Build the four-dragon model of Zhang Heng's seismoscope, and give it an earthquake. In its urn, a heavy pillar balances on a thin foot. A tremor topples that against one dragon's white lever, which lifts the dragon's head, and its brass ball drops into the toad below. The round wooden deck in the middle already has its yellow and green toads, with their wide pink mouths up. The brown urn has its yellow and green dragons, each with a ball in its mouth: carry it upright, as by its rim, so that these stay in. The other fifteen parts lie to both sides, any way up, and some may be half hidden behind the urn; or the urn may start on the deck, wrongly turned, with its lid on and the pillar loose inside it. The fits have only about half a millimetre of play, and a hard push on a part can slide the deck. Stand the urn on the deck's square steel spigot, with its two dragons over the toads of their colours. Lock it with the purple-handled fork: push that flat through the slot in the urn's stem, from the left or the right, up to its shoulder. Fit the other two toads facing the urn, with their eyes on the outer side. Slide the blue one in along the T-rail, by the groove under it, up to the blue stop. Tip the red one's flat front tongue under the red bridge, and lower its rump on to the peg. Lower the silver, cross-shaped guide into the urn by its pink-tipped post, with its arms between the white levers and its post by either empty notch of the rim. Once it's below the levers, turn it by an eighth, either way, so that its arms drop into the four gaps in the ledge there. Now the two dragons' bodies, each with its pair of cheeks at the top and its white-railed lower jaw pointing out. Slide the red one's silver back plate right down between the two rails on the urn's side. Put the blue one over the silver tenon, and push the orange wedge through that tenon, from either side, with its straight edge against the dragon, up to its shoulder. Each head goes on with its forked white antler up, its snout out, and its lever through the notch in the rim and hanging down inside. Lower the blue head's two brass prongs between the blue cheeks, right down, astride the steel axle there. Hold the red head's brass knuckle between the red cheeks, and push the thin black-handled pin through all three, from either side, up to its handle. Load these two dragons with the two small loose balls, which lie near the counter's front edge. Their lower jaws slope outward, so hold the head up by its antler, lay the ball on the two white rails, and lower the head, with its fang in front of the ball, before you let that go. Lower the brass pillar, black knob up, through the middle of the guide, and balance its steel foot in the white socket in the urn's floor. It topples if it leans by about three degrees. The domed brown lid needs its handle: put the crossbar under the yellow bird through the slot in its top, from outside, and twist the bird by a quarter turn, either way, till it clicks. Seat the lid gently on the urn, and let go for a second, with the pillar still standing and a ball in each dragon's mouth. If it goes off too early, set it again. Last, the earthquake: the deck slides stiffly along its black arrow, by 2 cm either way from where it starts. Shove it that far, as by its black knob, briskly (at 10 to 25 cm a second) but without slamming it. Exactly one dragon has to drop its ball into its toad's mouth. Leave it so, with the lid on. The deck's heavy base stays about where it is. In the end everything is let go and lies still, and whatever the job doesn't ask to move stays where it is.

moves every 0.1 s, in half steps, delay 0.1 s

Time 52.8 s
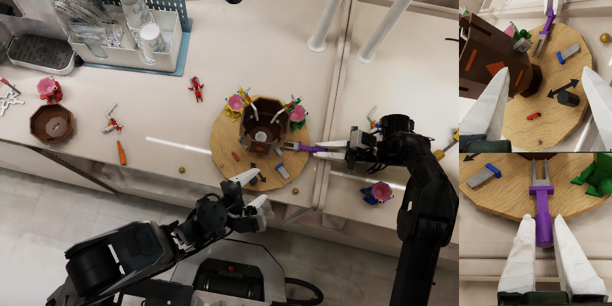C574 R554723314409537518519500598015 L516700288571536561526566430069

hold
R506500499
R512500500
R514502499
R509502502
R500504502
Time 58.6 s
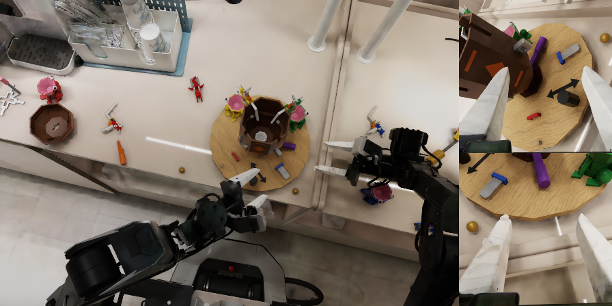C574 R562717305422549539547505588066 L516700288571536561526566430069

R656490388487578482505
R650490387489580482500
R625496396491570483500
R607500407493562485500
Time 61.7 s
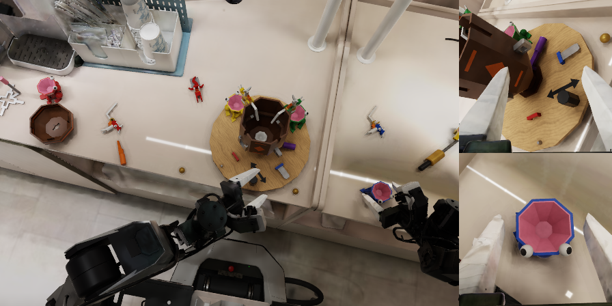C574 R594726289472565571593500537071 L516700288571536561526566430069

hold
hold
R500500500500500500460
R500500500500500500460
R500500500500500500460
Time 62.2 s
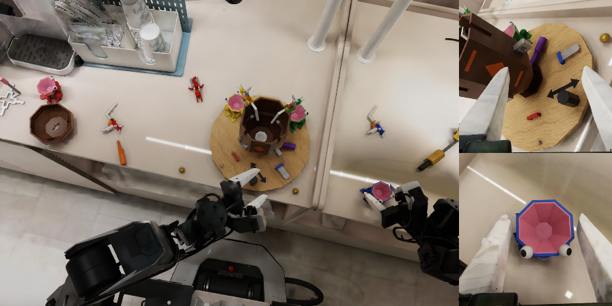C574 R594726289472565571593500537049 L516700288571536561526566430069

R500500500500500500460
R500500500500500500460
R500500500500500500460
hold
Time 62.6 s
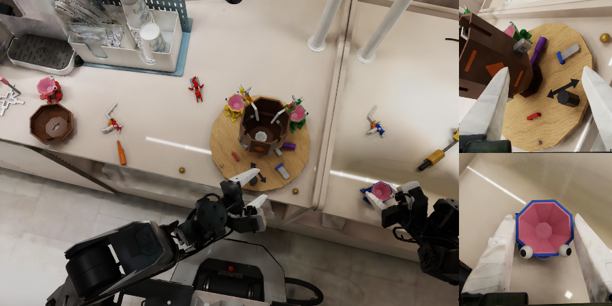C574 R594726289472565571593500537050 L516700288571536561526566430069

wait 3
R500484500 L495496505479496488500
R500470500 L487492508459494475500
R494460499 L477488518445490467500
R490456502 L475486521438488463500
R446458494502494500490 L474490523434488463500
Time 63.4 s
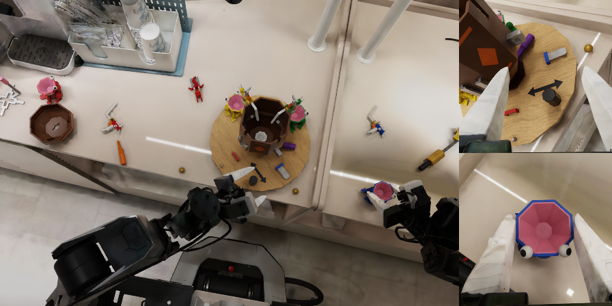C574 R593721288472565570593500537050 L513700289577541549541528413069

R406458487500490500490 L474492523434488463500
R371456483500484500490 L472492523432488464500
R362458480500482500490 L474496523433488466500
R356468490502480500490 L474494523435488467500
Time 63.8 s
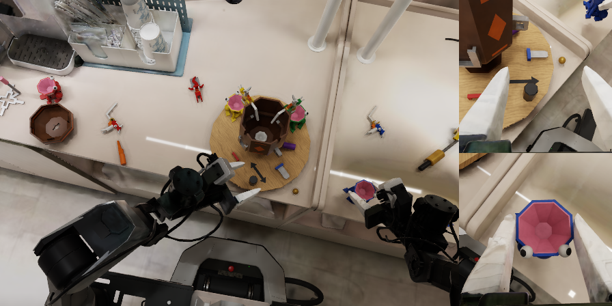C574 R572713287467566568590501543050 L508699292585540535548471417069

R355478498504478499490 L476492523437490469500
R369496504504480499490 L479494520451492476500
R382508509504482499490 L483498517464492482500
R419522511500488500490 L492500510482496491500
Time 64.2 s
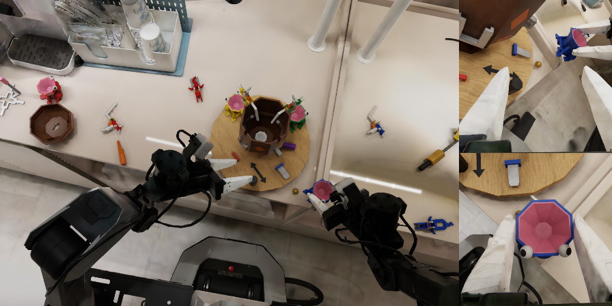C574 R547712287460565565585500553050 L505698295590535525543435438069

R449526511500492500490 L497502505
R477526518
R483528519
R492518512
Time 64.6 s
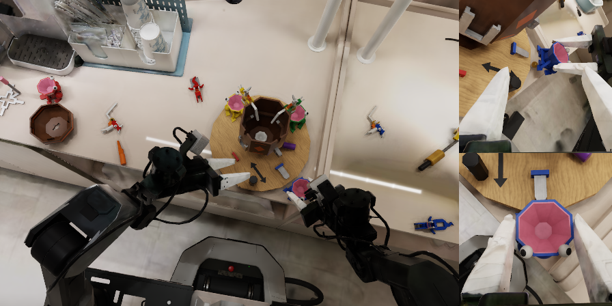C574 R540717290458565563583500556050 L504698295590535526543433439069

R497506505
R500496502
R500494502
R500494502
R500494502
R500496502
R500496502
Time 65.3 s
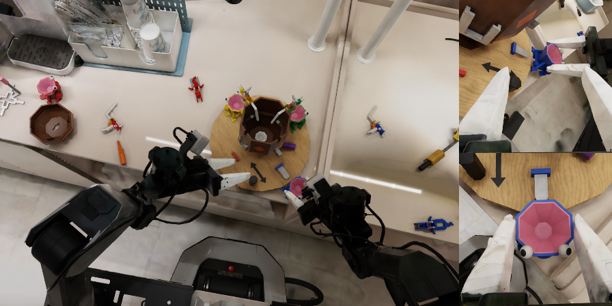C574 R540719290458566563583500556050 L504698295590535525543433439069

hold
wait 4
R497502505
R494502509502500502490
R490504512
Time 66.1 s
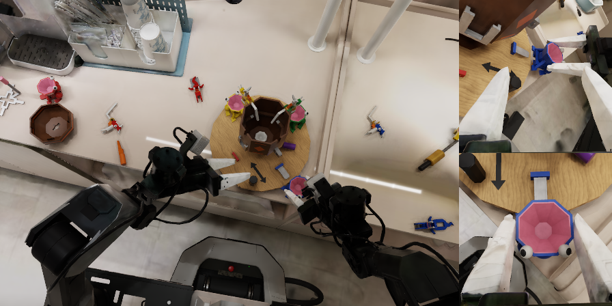C574 R540717291458564564583499556050 L504698295590535525543433439069

R490508512
R491508506
R494506501
R496504499
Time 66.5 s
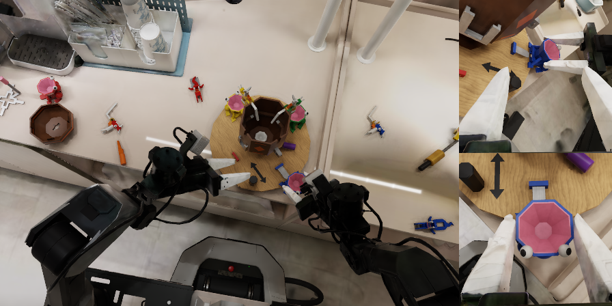C574 R539718293457564564583499556050 L504698295590535525543433439069

R498504498
R498504498
R498504498
hold
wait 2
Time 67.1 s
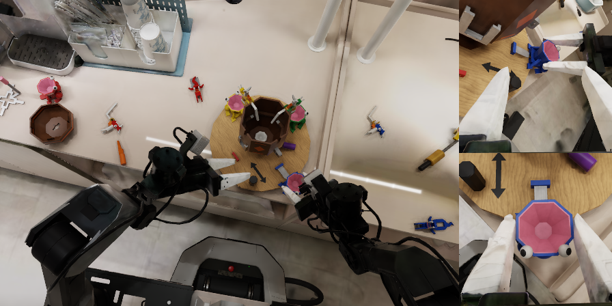C574 R538718293457564564583500556050 L504698295590535525543433439069

hold
R500502500
R498504502500498498490
R497504505
R494502509
R494502509
R494502509
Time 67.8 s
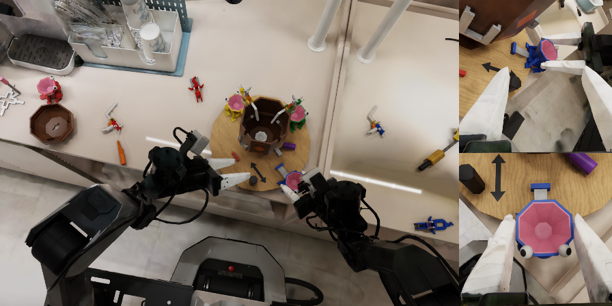C574 R537719294457564564583499556050 L504698295590535525543433439069

R495502507
R498502502
hold
hold
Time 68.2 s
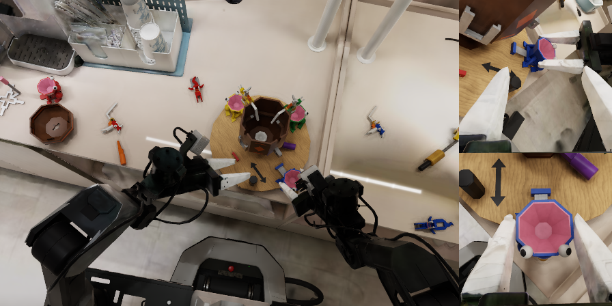C574 R537719295457564564583499556050 L504698295590535525543433439069

hold
R495502507
R491500516
R492500514
R492502512
R492502512
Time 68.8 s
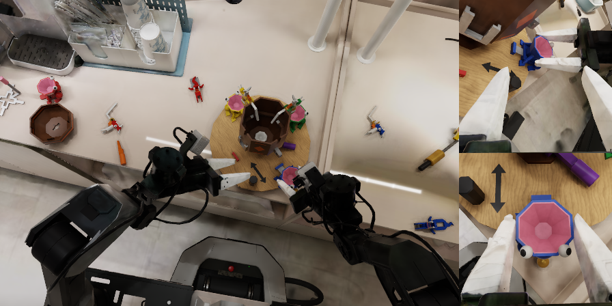C574 R535719297457564563582499557050 L504698295590535525543433439069

R490502514
R492502514
R492502514
R492502514
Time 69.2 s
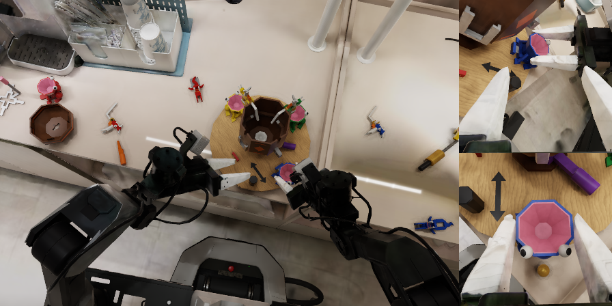C574 R533719300457564564582499557050 L504698295590535525543433439069

R494502509
R499504504
hold
R500504502
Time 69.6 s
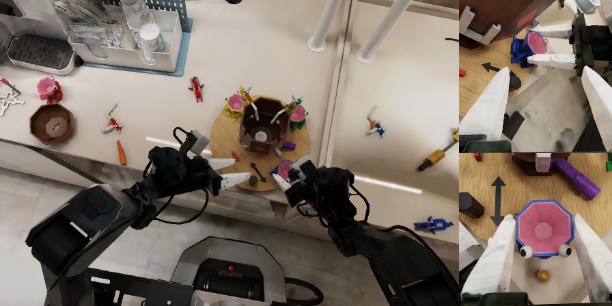C574 R533719300457564563582499557050 L504698295590535525543433439069

R500504502
R500504500
R500504500
R500504502
hold
R500504500
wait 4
R500504500498502500518
R500504500498502500518
R500502500498500500515
R500494500
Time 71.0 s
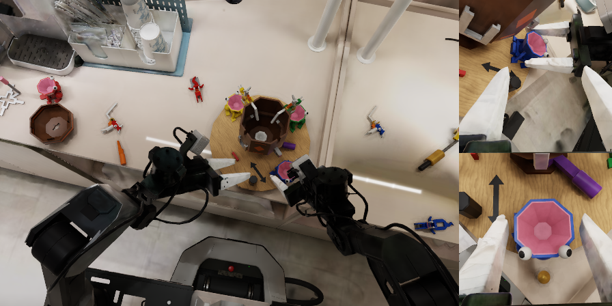C574 R533720301458565563583500556065 L504698295590535525543433439069

R500492500
R500494500
R500496500
R515478483 L461502521497490507500
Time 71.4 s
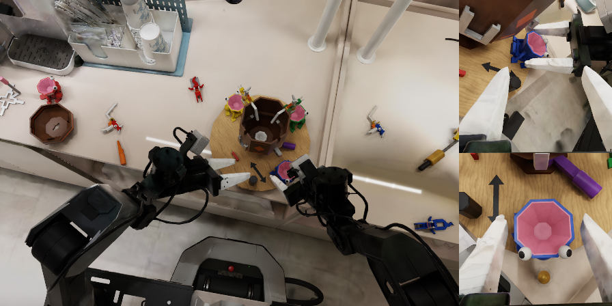C574 R533720301458565563583500556065 L504698295590535525543433439069

R529460468502500500500 L422504543495480515500
R539450460 L383506562492470522500
R543456458 L366504567492468524500
R577454455498522498500 L358506571490466524500
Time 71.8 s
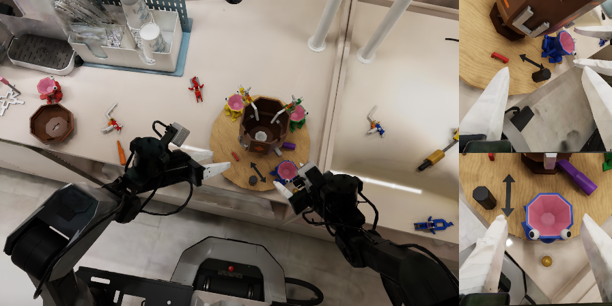C574 R536711293456564563581499558065 L485701304580548536560438450069

R604444455498540498500 L357506573490464524500
R621432449500550500500 L358508571491464526500
R624428445502552500500 L358512569491466526500
R627428440504554499500 L358510567490466524500
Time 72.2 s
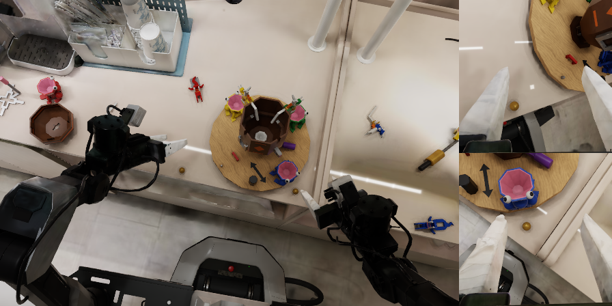C574 R555698284475565572594499533065 L458704317560564548580448470069

R627428440504554499500 L356510569490466524500
R623432439504552501500 L356512567488466525500
R619432442504550501500 L356514567488466525500
R596442456506542499500 L355512565488468525500
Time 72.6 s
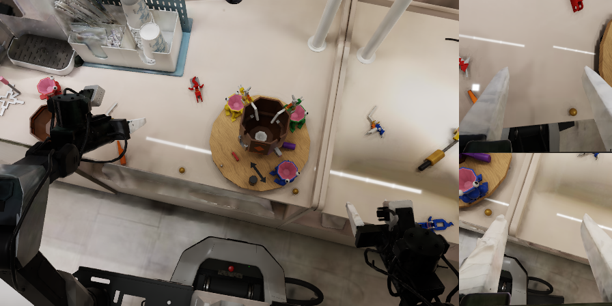C574 R577686272500564577600499501065 L431706330536576554592462492069

R575454468506534499500 L357512563488468525500
R541476482502518500500 L357514563491468526500
R523492494500510500500 L357514561491468526500
R514498499 L357514561490468524500
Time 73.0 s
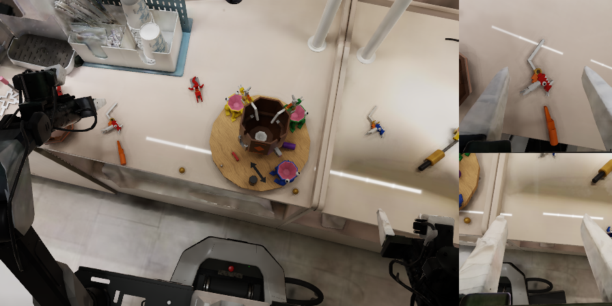C574 R584680268510562578599499488065 L403708342509584553597480515069

R514500499 L357514561492468524500
R514500499 L372514554494472521500
R512500500 L386514545495476519500
R508500499 L427522534496486513500
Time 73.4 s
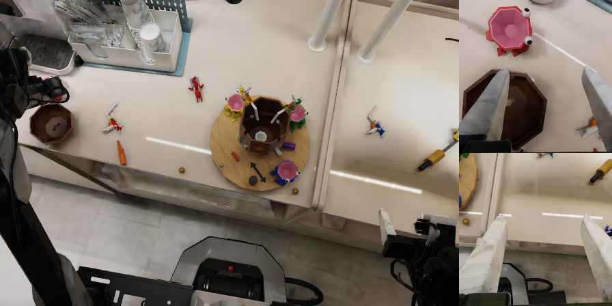C574 R585680268511562578599499487065 L378710352486586549594496534069

R504500499 L456530528499492506500
L484522513
L494512503
hold
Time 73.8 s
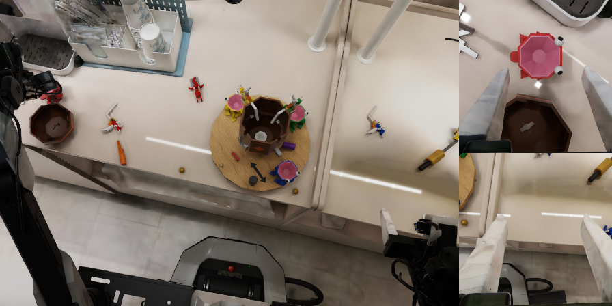C574 R586680268511562578599499486065 L373716355483587547593498537069

L498496498
L498496498
L498496498
L498496500
L498496500
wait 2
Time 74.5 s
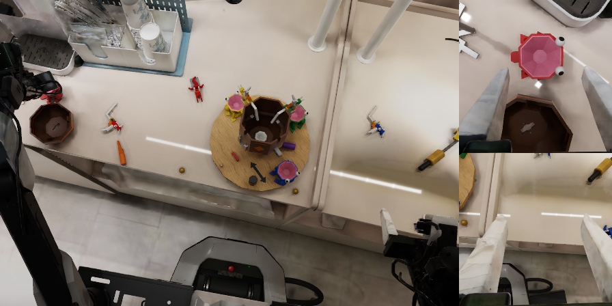C574 R586680268512562578599499486065 L373715355482586547593498537069

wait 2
L498520509498500500500
L495540517496500501500
L495546519
L498548513
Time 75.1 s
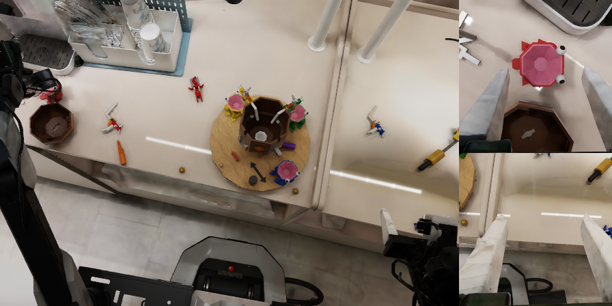C574 R586680268512562578599499486065 L371718358482586547593499538069

L496536513
L495530515
L498518511
L500514502
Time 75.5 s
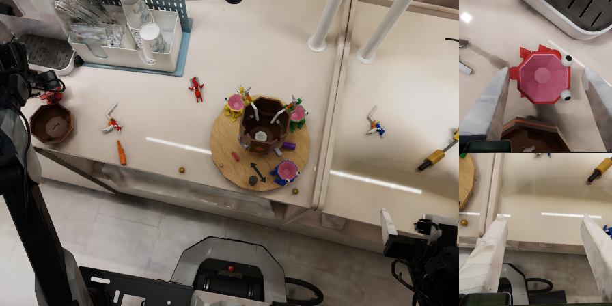C574 R586680268512562578599499486065 L370723360482586547593499538069

L502508500
L502506500
L502506500
L502506500
L500504500
L502504500
hold
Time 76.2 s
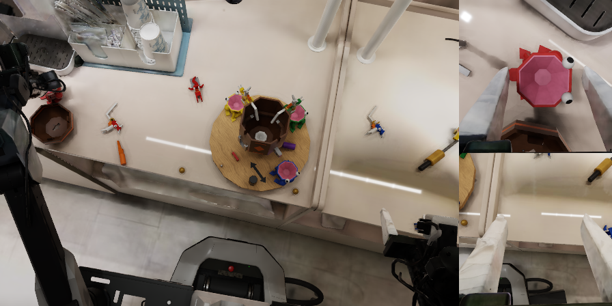C574 R586680268512562578599499486065 L371724360482587546593499538069

hold
hold
L500500500500500500460
L500500500500500500460
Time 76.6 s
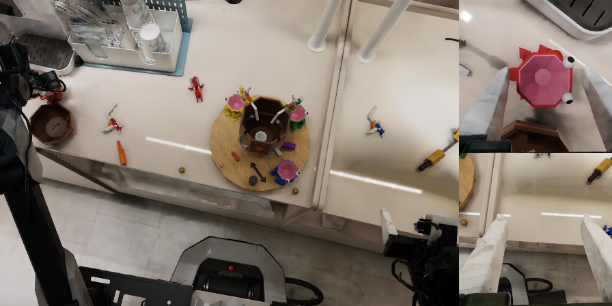C574 R586680268512562578599499486065 L371724360482587546593499538056

L500500500500500500460
L500500500500500500460
L500500500500500500460
L500500500500500500460
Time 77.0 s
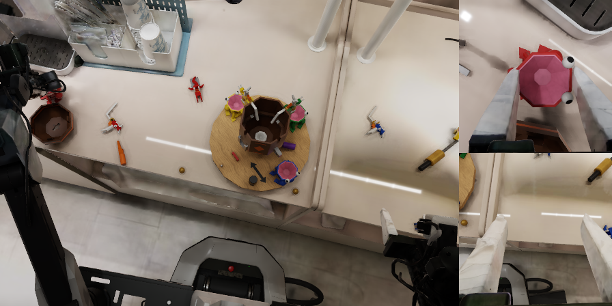C574 R586680268512562578599499486065 L371724360482587546593499538050

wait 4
R498500500 L500476500
R496502501 L500448500
R496502501 L488424502504522509490
R496502499 L474408505507544517490
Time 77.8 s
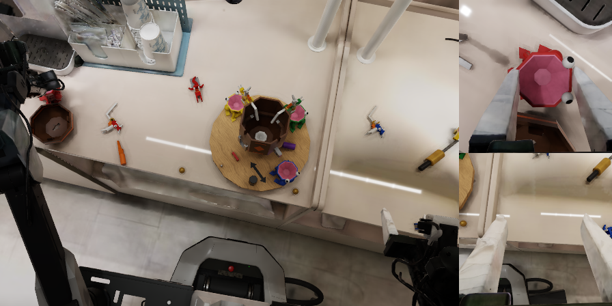C574 R586680268513562578599499485065 L371719359484588545595502531050

R496502499 L526416487504552511490
R496502499 L584430472497554505490
R496502499 L635454459494560499490
L646472455493560497490
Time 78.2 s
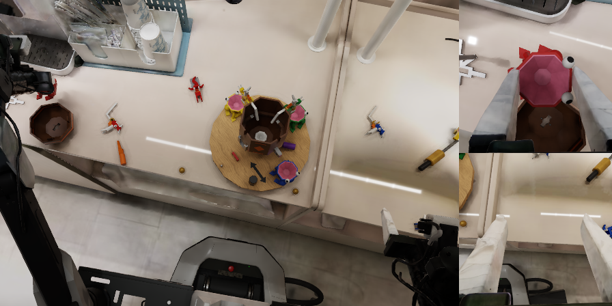C574 R586680268513562578599499485065 L383707355498588548599507492050

L639496446493558497490
L637506447497558496490
L636518445497560494490
L634524443497560494490
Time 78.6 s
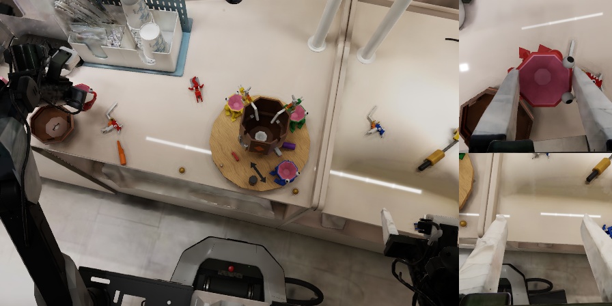C574 R586680268513562578599499485065 L409709345519589540587503451050

L632530441501562494490
L631532439502564491490
L620524444501558492490
L607518450501552494490
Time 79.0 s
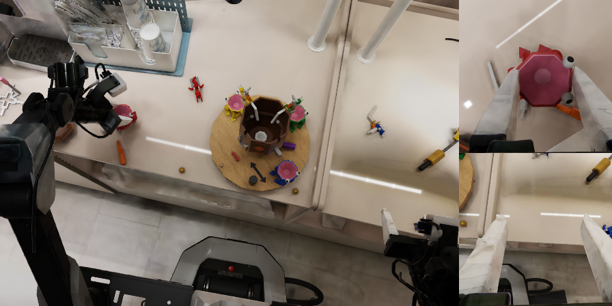C574 R586680268512562578599499485065 L434716334539588527559499419050

L573520466501534496490
L543526478499520496490
L517518493502508498490
L506508499
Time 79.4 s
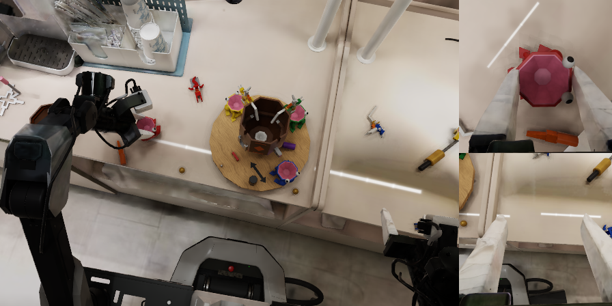C574 R586680268512562578599499485065 L444720329545587521544498410050

hold
L502494502
L503494504
L502494502
L500496502
L500496502
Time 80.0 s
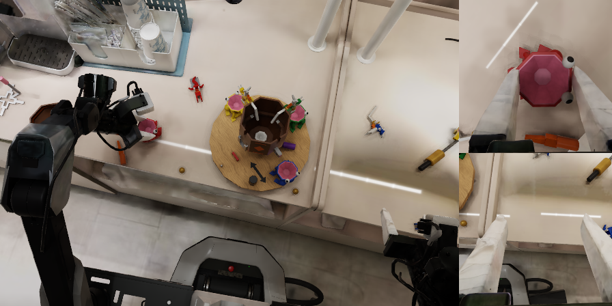C574 R586680268512562578599499485065 L444721329545587521544498410050

hold
hold
L500506500
L500512500
L500516498
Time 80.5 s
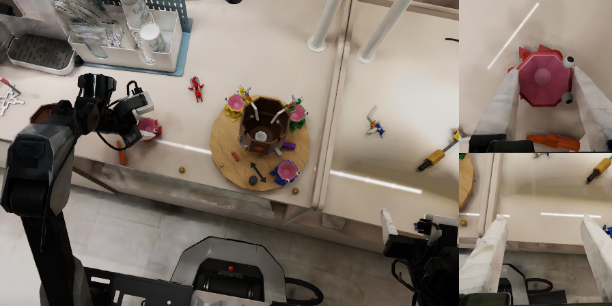C574 R586680268512562578599499485065 L445721329545587522544499410050

L498520498496500503490
L498520498
L500516498
L500510498
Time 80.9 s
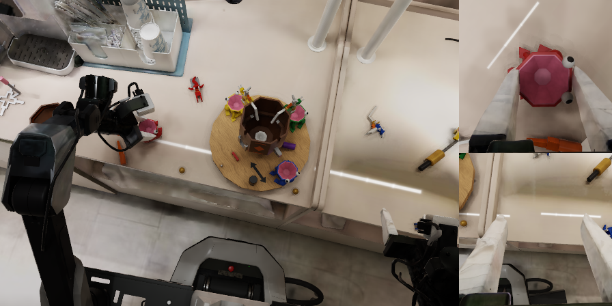C574 R586680268512562578599499485065 L444723329545587521544499410050

L500506498
L500506498
L500504500
L500504500
hold
L500504498
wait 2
L500500500500498500518
L500500500500498500518
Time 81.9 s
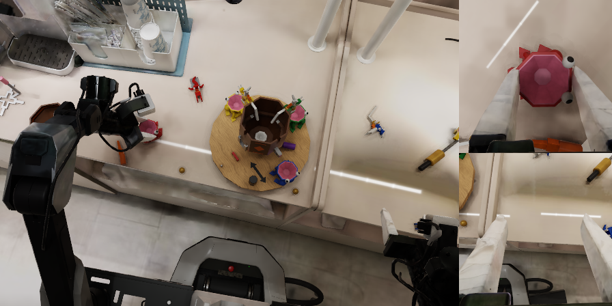C574 R586680268512562578599499485065 L444723329544587521544499410050

L500500500500500500516
hold
hold
hold
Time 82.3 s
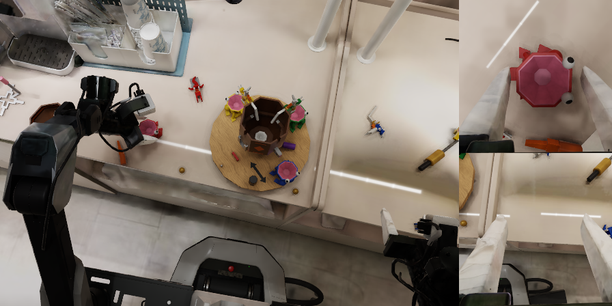C574 R586680268512562578599499485065 L445723329544587521544499410067

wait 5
L487474494
L476448490
L475450488504488501500
L480466491507476505500
L489498476506452509500
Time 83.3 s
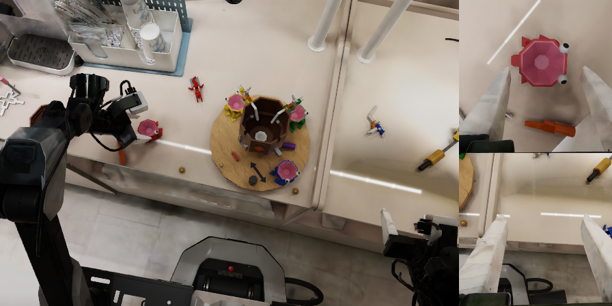C574 R586680268512562578599499485065 L440716327541588525552500414067

L495514470508434513500
L508516466514430510500
L513512473518430509500
L522508476523432504500
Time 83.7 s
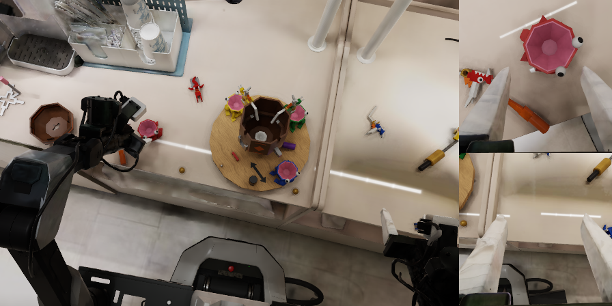C574 R586680268512562578599499485065 L438719323514587548588511454067

L530504476528434499500
L537498481531434494500
L543494488531436490500
L537492501528440489500
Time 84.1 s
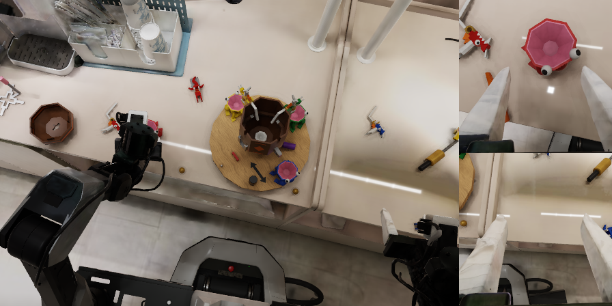C574 R586680268512562578599499485065 L443718320487574566599512507067

L526494511526442489500
L513498516521454490500
L506504513515466491500
L499506506508482497500
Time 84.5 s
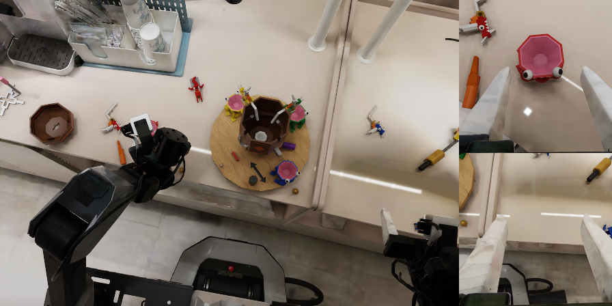C574 R586680268512562578599499485065 L445717322468565569590499543067

L503504504
hold
hold
hold
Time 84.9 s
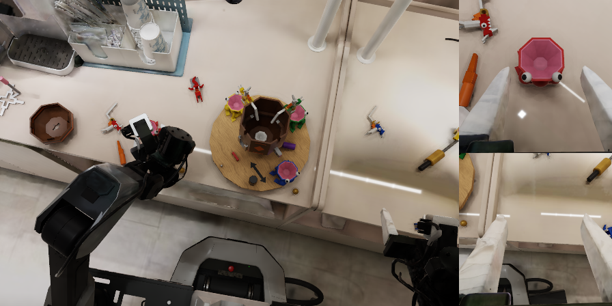C574 R586680268512562578599499485065 L446717323467564569590498544067

hold
L492516514498500500500
L485532529496500501500
L479534530
L482526526
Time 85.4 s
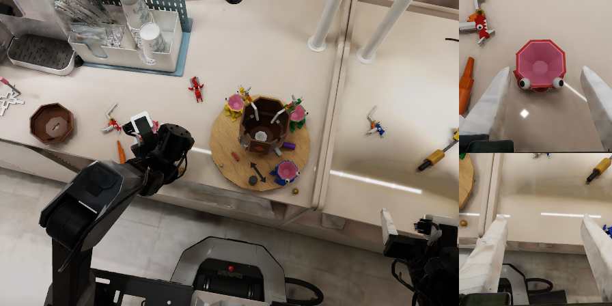C574 R586680268512562578599499485065 L444722326466565568590501544067

L486518523
L488518525
L491512516
L495504507
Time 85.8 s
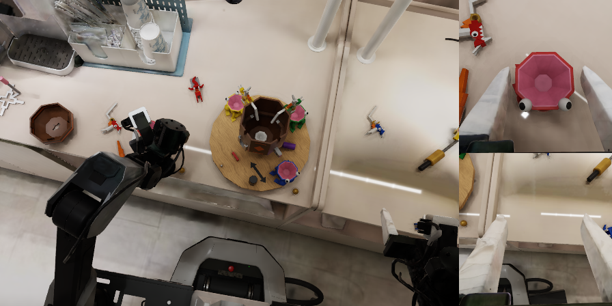C574 R586680268512562578599499485065 L442725330466566568590501544067

L499498504
L499498504
L499498504
hold
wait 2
